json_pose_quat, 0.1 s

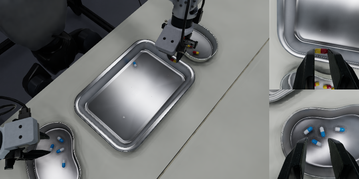R 254 -220 45, 36 48 -80, 80 -61 -1, 30. L 343 154 53, 15 -24 -96, -98 -13 -12, 18. Camera 483 -172 549, -29 33 -90, 77 64 -1
{"right": {"position": [0.254, -0.220, 0.045], "rotation": [0.143, -0.851, -0.420, -0.281], "gripper": 0.030}, "left": {"position": [0.343, 0.154, 0.053], "rotation": [0.042, 0.738, -0.660, 0.136], "gripper": 0.018}}

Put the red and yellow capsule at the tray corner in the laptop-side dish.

{"right": {"position": [0.254, -0.213, 0.046], "rotation": [0.150, -0.845, -0.429, -0.281], "gripper": 0.031}, "left": {"position": [0.343, 0.157, 0.052], "rotation": [0.045, 0.746, -0.649, 0.140], "gripper": 0.010}}
